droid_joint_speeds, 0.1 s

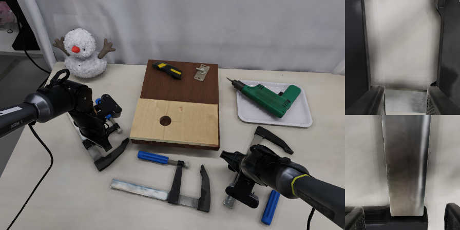R joints 23 102 -46 -32 30 -106, 311 -231 38, 28 -16 -95, 41 91 -4, 51. L joints -14 112 -73 0 57 30, 347 218 70, -2 1 -100, -68 -74 1, 29. Camera 90 -34 664, 53 6 -85, 11 -99 0

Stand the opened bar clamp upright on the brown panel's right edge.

[-0.01, 0.13, 0.05, -0.21, -0.15, 0.24, 0.49, 0.00, 0.00, 0.00, 0.00, 0.00, 0.00, 0.72]
